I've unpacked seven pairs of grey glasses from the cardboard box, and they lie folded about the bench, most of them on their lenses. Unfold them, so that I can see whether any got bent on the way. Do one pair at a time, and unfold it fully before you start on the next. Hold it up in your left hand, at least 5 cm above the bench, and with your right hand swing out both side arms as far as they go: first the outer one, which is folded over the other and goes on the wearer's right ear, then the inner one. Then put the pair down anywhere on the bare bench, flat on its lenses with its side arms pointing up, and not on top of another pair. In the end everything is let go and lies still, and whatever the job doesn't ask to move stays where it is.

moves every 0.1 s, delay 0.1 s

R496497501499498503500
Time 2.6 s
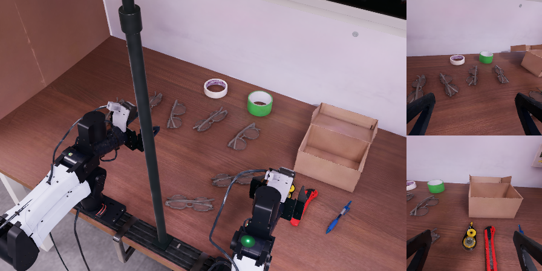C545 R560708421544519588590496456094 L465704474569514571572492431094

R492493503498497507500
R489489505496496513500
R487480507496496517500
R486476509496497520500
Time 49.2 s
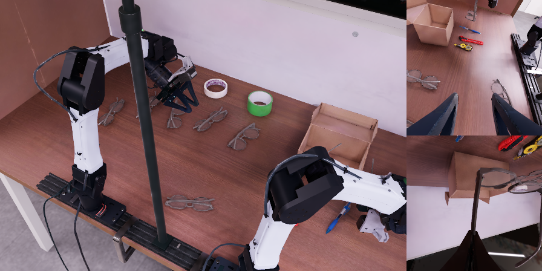C545 R612708415503551586401492508003 L499693473571552454458479412040

R533514475492505497498 L500496499491495505500
R539517470492506498498 L500496499491495505500
R530516477492503497498 L500496500492495504500
R528517477492503496498 L500496500491495504500
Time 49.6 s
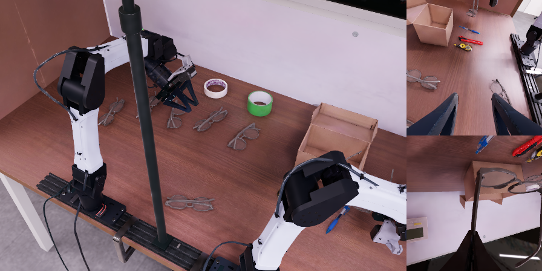C545 R621710408508553584402487517003 L499693474571552453458479412040

R530517473492503496498 L500496500491495505500
R535519467491505496498 L500495500491495505500
R527518474491502496498 L501496499491495504500
R524521474491502496498 L501496499492494504500
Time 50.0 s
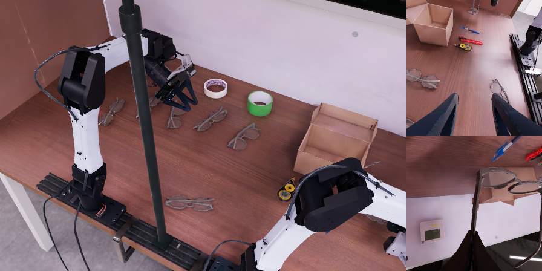C545 R629712400514555582404485525003 L498692474571552453458478412040

R526523472491502496498 L500496499491494505500
R529526467491503497498 L500496499491494505500
R523524473491501497498 L500495499491494505500
R515527481492499497498 L500495499491494505500
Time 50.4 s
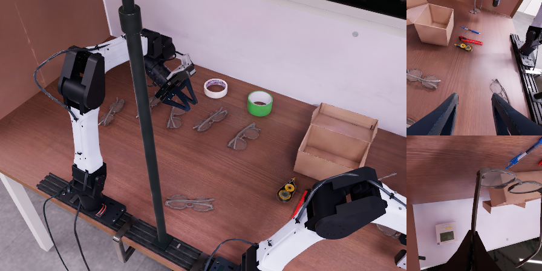C545 R636716392518557580407484532003 L498692474571552453458478412040

R509529488493498497498 L500495499491494505500
R507531489493497497498 L500495499491495505500
R506531490493497497498 L501495498491495505500
R505531491493497497498 L501496499492495504500
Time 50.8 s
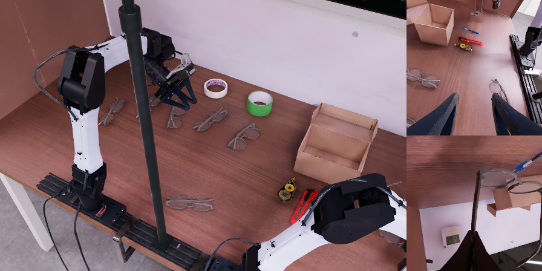C545 R638720390518558580407483533003 L498691474571552453459478412040

R503529492493497498498 L501498499492495504500
R501528492493497498498 L501498499492495504500
R502528493493497497498 L501498498491495504500
R503528493493497496498 L501498498491495505500
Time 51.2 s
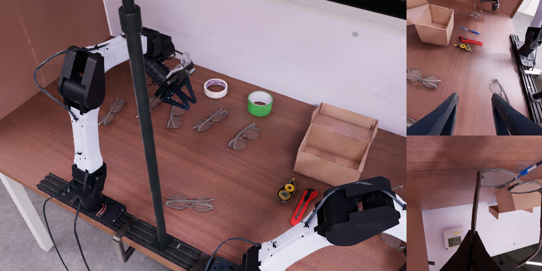C545 R640723389519558579407484534003 L498691474571552453458478412040

R502528494493497497498 L501498498491495505500
R500524495493496497498 L501498498491494505500
R500521496493496498498 L501498498491495505500
R500519496493496498498 L501498498491495505500
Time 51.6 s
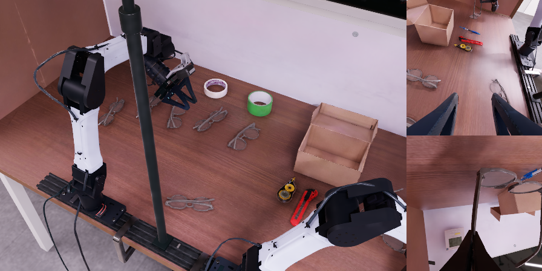C545 R640724389520558579407486534003 L498691474571552453458478412040

R500519496494496498498 L501498498491494505500
R500519496494496497498 L501498498491494505500
R500519496494496497498 L501498498491495505500
R500518496494496497498 L501498498491495505500
R500518496494496497498 L501498498491495505500
R500518496494496497498 L501498498491494505500
R500518496494496497498 L502498499491494504500
R500518496494496498498 L501498498491495505500
R500516497494497498498 L501498498491495505500
R500510497495498498498 L501498498491495505500
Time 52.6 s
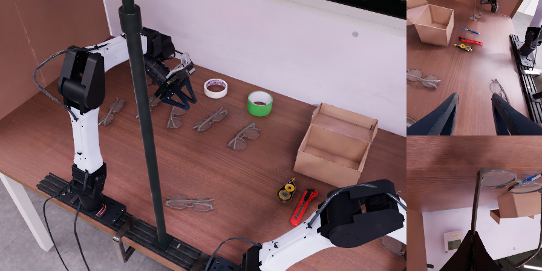C545 R640728388519560578407487533003 L498691474571552453458478412040

R500506498496498497498 L501498498491495505500
R500505499497498498498 L501498499491494505500
R499505499498498498498 L501498499491494505500
R499505500498498498498 L501498498491495505500
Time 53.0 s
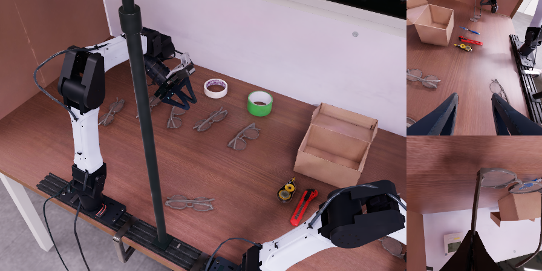C545 R641728388520561577406488533003 L498691474571552453458478412040

R499505500498498498498 L501498498491495505500
R499505499498498498498 L502498498492495505500
R499505500498498498498 L502498498492495505500
R499505500498498498498 L501498498491494505500
R498505500498498499498 L501498498491494505500
R498505500498498499498 L501498498491495505500
R498505500498498499498 L501498498491495505500
R498507501498498498498 L501499499496497502500
R498509501498498498498 L501500499500500500500
R497512503498498498498
R497514504498498497498 L500500498497498502500
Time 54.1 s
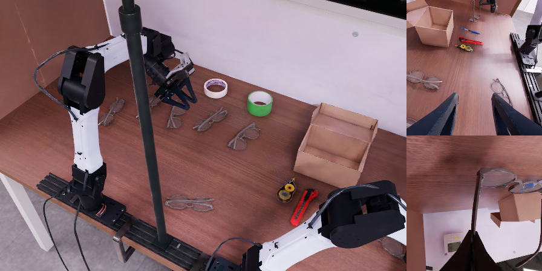C545 R641729388520560577406490533003 L498691474571552454455483412040

R496513504498497498498 L500499498495497504500
R495511504498497499498 L500500498493496504500
R498506502499499499498 L500500498493495505500
R499504499500500499498 L500500498492495505500
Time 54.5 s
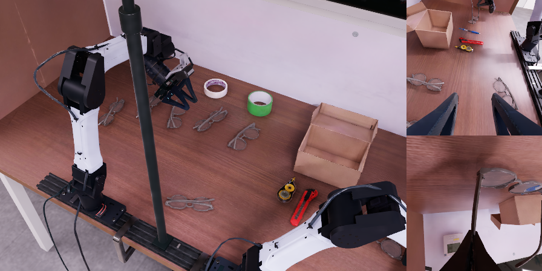C545 R641731388521560577406491533003 L498691474572552454454486412040

R499502500500500500540 L500499498492495505500
R499502502500499500540 L500499498492495505500
R499502501500499499527 L500499498492495505500
L500500498492495505500
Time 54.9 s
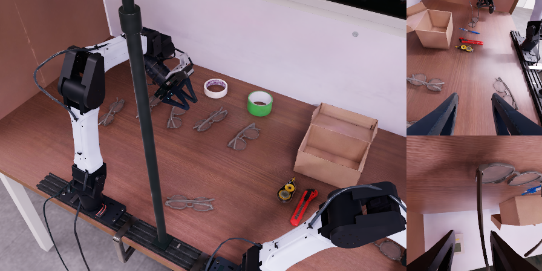C545 R641732388521560577406491533043 L498691474572552454454486413040

R499501501 L500500498492495505500
R499502501 L500499498492495505500
R501497498499499498500 L500499498492495505500
R502492494498498496500 L501498498492495504500
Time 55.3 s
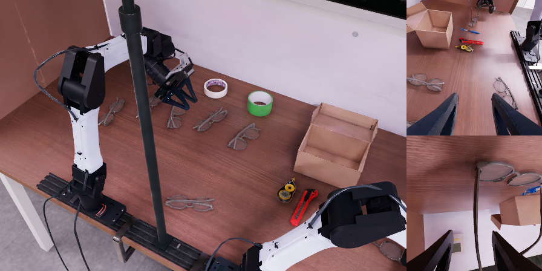C545 R641732388522560577406491533045 L498691474572552454454486413040

R500478489498497494500 L501498498492495504500
R499464484497497491500 L501498498492495504500
R503463486497497488500 L501498498492495505500
R497459501496493488500 L501497498492495505500
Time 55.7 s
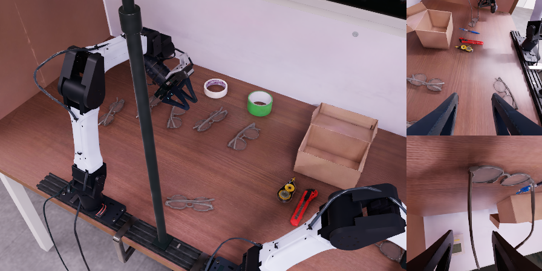C545 R638729384520561577407488534045 L498691474572552454454486413040

R489457515496490490500 L501496498493495505500
R484458523495488492500 L501495499493496505500
R481462529495486492500 L501494499493496505500
R477467532494486493500 L501495500494496505500
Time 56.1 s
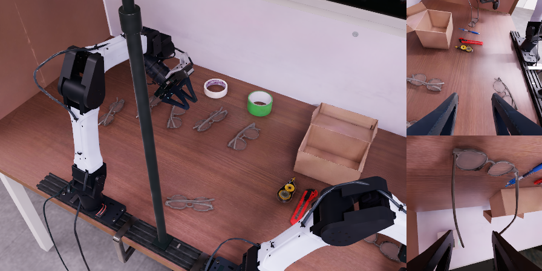C545 R632720389513561578404487526045 L498690474571552454454485413040

R474472531494487495500 L501497500494496505500
R480478523495490495500 L501499499494496505500
R477481522495490496500 L500499500494496505500
R472484524495489498500 L500498500494496506500
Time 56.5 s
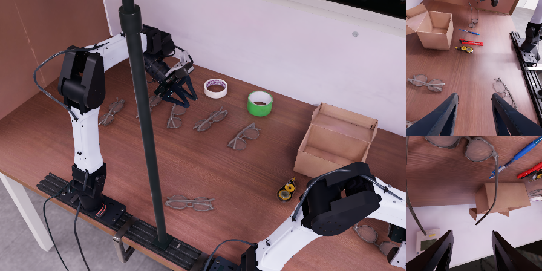C545 R625714397506563577402487518045 L498689475572552454454486412040

R466482529494488499500 L500497500495496506500
R474485522495490498500 L501498500495496505500
R473486520495490498500 L500498499495496505500
R468489520494490499500 L500497499494496505500
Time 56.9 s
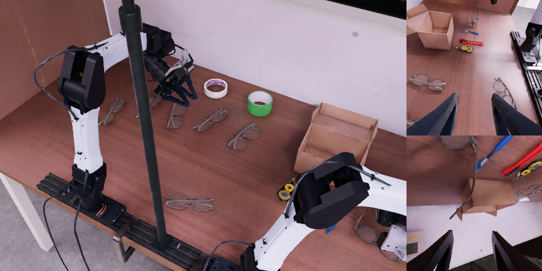C545 R617710404497565576402485509045 L498689475571553454454486412040

R462487526494488500500 L501496500495496505500
R471488519495490499500 L501497500495496505500
R471490517495490499500 L501497500494495505500
R467493517494489499500 L501497499494496505500
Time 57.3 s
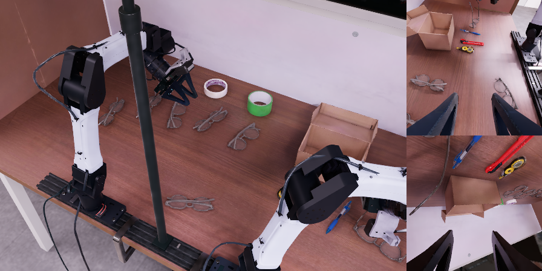C545 R608707411487567573402482500045 L498688475571553455454487412040

R459492522493486500500 L501495499494496505500
R468492516495490499500 L501496499494496505500
R469496513494490499500 L501497499494496505500
R464499513493488500500 L501498499494496505500
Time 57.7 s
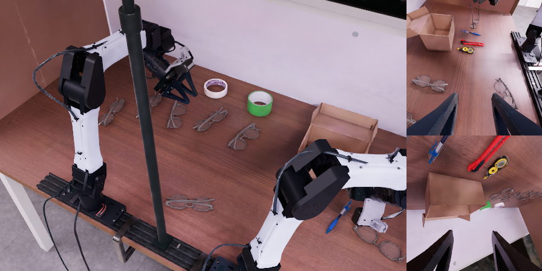C545 R598706417478569569403479490045 L498686475572553455454488412040

R456499518492485501500 L501497499494496505500
R468498512494489499500 L501498499494496505500
R469500509494488499500 L501497499494496505500
R464503509492487500500 L501497499494496505500
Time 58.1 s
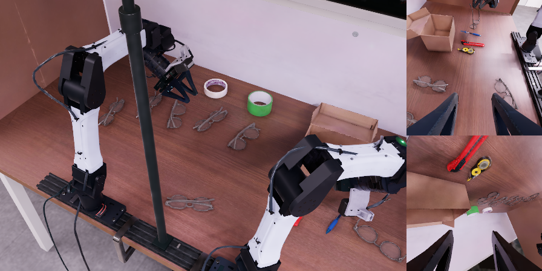C545 R588706422468572562405475480045 L498685476572553455454488412040

R459505512492485500500 L501496499494496505500
R458509511491483501500 L501496499494496505500
R459511509490483502500 L501496500494496505500
R463512507490484501500 L501497500494496505500
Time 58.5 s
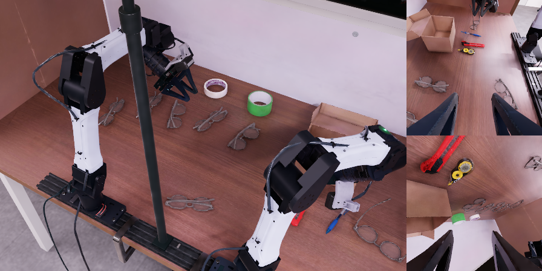C545 R575708428455574550411469466045 L498683476572553455454489412040

R462516506489484502491 L502497500494496505500
R460520505488483502491 L501497499494496505500
R465520503488484502495 L501497499494496505500
R464520502488483501500 L501497499493496505500
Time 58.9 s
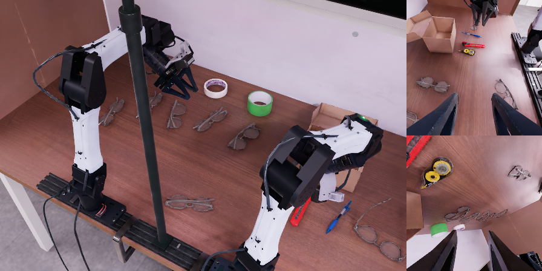C545 R564712431446576536419463455036 L498682476572554456454489412040

R463519501488482500500 L501496499493496505500
R467517499490484500500 L502497499494496505500
R466517499490483499500 L502497500494496505500
R464518499490481497500 L502496499494496505500
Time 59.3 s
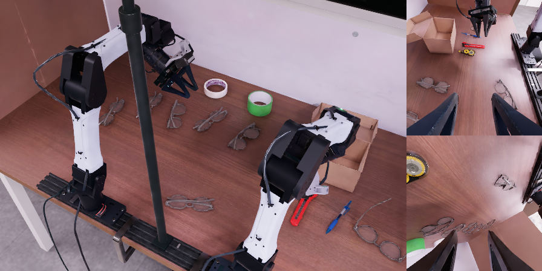C545 R553716433441578521427459445036 L499681476572554456454490412040

R469516498491483497500 L501497499494496505500
R468515499493482496500 L501497499494495505500
R467515501494481495500 L501496499493495504500
R472513501495483495500 L501496499493495505500
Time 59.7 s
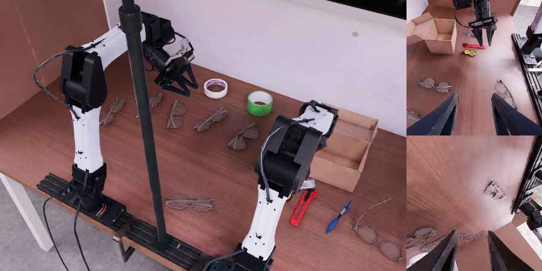C545 R542719434440580505438456435036 L499680477572554456454490412040

R472512503496482494500 L502494499494496504500
R470511505498481492500 L502493499493496504500
R475508506500483493500 L502496499493496504500
R473506507501483492500 L502496499493495504500
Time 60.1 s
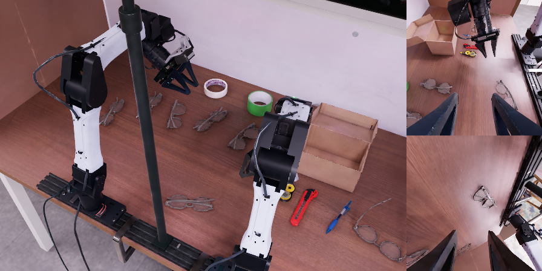C545 R530722435442581490449455426036 L499678477572554457454491412040

R471506508502482492500 L502494499493495503500
R474506508502483492500 L502494499493495503500
R471506506503482493500 L502493499493495503500
R469506507504482492500 L502492499492495503500
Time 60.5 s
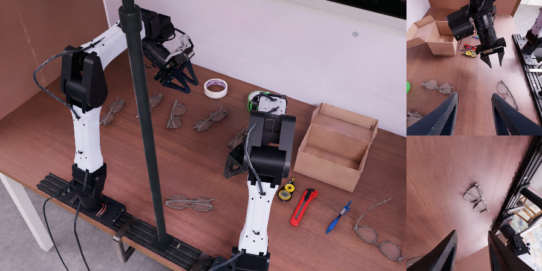C545 R521724436448583482460458419036 L499678477573554457454492412040

R471505506504483493500 L502492499492495503500
R469504505505483494500 L502493499492495503500
R468505504506483494500 L502494499492495503500
R466504504506483494500 L502494499492495503500
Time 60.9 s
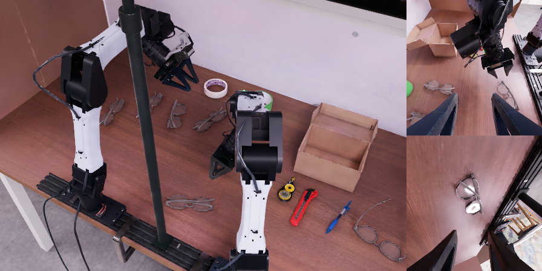C545 R510726436455586477474462411036 L499676477573554458454494412040

R471508500505486495500 L502494499492495503500
R479511499504489495500 L502495499492495504500
R485512496502492495500 L502496499491495504500
R488513492500493495500 L502497499491495504500
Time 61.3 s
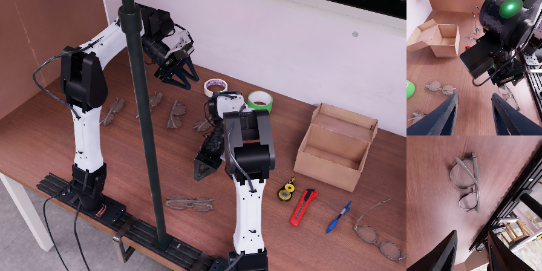C545 R500727436458588476484466407036 L499674478573554458454495412040

R490514491499494496500 L501498499491495504500
R492513491499494496500 L501498499491495504500
R495511493499495496500 L501498499492495504500
R497512494499496496500 L502498499492495503500
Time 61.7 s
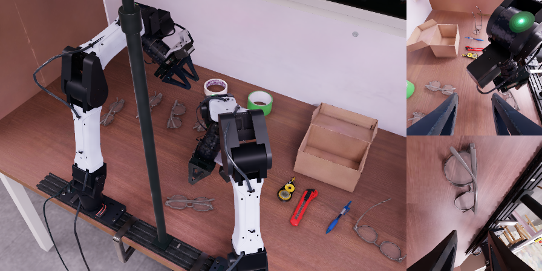C545 R497729435460588474486466407036 L499674478573554458454494412040

R498514495500497496500 L501498499492495503500
R499515494499497496500 L501498499491495504500
R499515493499497496500 L501498498491495504500
R499512494499497497500 L501498499492495503500
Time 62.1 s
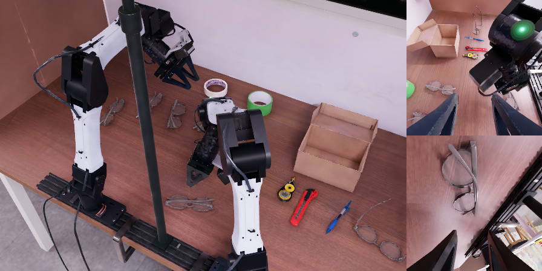C545 R496732434460588474486466407036 L499674478573553458454494412040

R500509495499497497500 L501498499492495503500
R500507496500497497500 L501498498492495504500
R500506496500497497500 L501498498491495504500
R501506495500497496500 L501498498491495504500
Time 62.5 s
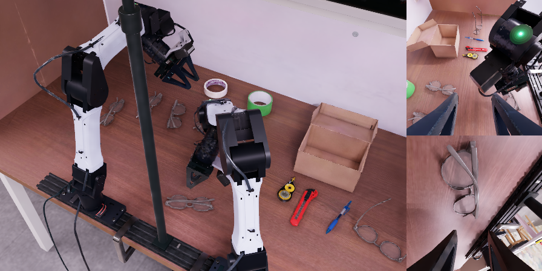C545 R496732434460588474485466407036 L499674478573553458454494412040

R501506496500497496500 L501498499492495504500
R501505496500496497500 L501498499492495503500
R500505496500496497500 L501498499492495503500
R500505496500496497500 L501498498492495504500
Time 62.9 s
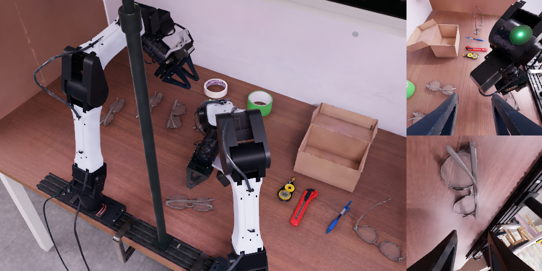C545 R496733434460588474485466407036 L499674478573553458454494412040

R500505497501496497500 L501498498491495504500
R500505497501496497500 L501498498491495504500
R500505497501496497500 L501498498492495503500
R501505496500496497500 L501498498492495504500
R501505496500496497500 L501498498491495504500
R500505497501496497500 L501498498491495504500
R497512494501496496500 L501499499496498502500
R494519491500496496500 L501500499499500501500
R491525486500495495500
R491528484500494495500 L501500499497499502500
R493526484499495495500 L501500499496497503500
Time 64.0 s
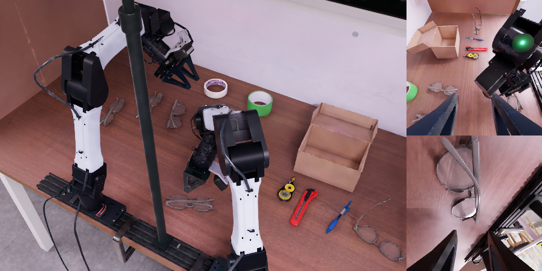C545 R493738432461588475487468406036 L499674478573554458451499413040

R495523486499495495500 L501500499495497503500
R497519489499496495500 L500500498494496504500
R498518490500496495500 L500500498494496504500
R498517490500496495500 L500500498493496504500
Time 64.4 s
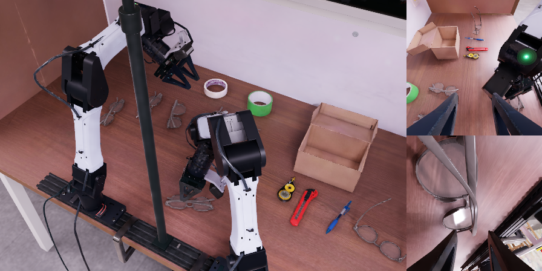C545 R491743429462589474488467406036 L499674478573554458451500413040

R499516490500496495500 L500500498493496504500
R499513491500496496500 L500500498494496504500
R500511493500496496500 L500500498494496504500
R501507495500497497464 L500500498493496504500
